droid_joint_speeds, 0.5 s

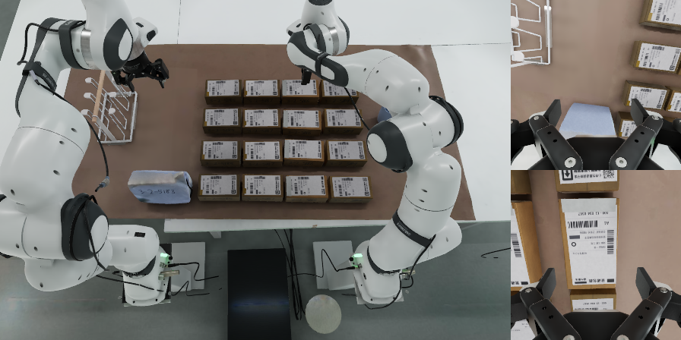R joints 15 26 4 -86 -3 115 -65, 650 -168 130, 1 1 -100, 100 -4 1, 88. L joints -4 -19 -8 -114 -3 98 -15, 460 343 318, 0 0 -100, 13 -99 0, 88. Camera -140 10 1135, 37 1 -93, -1 -100 -1

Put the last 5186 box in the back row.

[-0.02, 0.00, 0.02, 0.00, -0.01, -0.01, 0.01, 0.00, 0.00, 0.00, 0.00, 0.00, 0.00, 0.00, 0.00, 0.00]
